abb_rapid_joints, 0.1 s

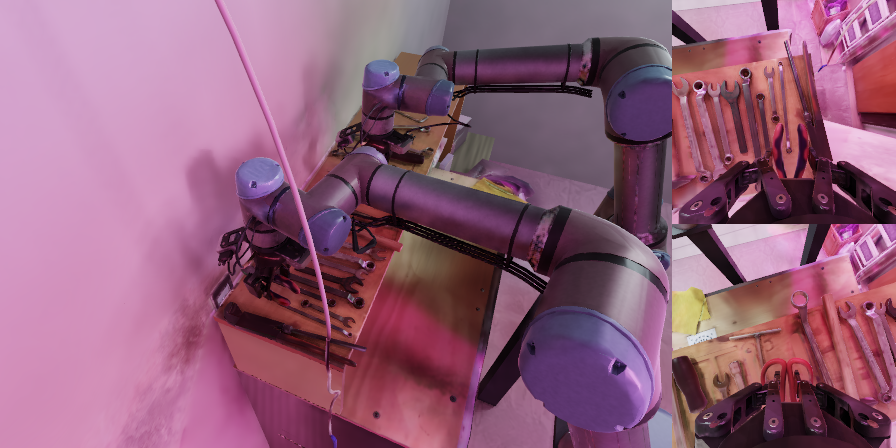R joints 96 -65 76 -100 -90 24, 642 -103 357, -1 0 -100, 30 95 0, 24. L joints 78 -60 69 -100 -90 -2, 719 293 359, 3 0 -100, 16 99 0, 59. Camera 405 698 1092, 27 -62 -74, -92 -40 0
T_ROB_R: MoveAbsJ [96.5,-65.1,76.3,-100.3,-89.6,24.5], vmax, fine, tool0;
T_ROB_R: g_MoveTo 24.4;
T_ROB_L: MoveAbsJ [78.0,-60.2,69.0,-100.4,-89.8,-2.0], vmax, fine, tool0;
T_ROB_L: g_MoveTo 59.0;

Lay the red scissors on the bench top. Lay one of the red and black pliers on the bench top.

T_ROB_R: MoveAbsJ [96.5,-65.2,76.3,-100.3,-89.6,24.5], vmax, fine, tool0;
T_ROB_R: g_MoveTo 0.3;
T_ROB_L: MoveAbsJ [77.9,-60.4,69.0,-100.3,-89.8,-2.0], vmax, fine, tool0;
T_ROB_L: g_MoveTo 18.7;
